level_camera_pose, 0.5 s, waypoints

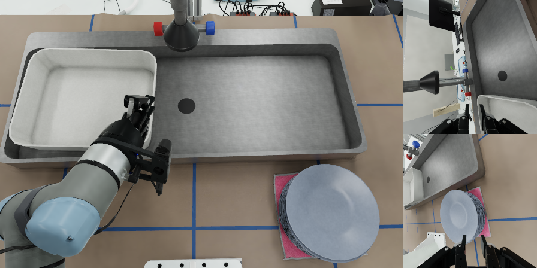R 535 596 14, -58 81 12, 79 59 -16, 32. L -107 507 259, 22 50 84, -12 87 -48, 22. Camera 801, 1 94 35, 100 -2 0
R634649254442581512579559484032 L473627315522550584488587452022

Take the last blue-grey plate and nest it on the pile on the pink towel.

done
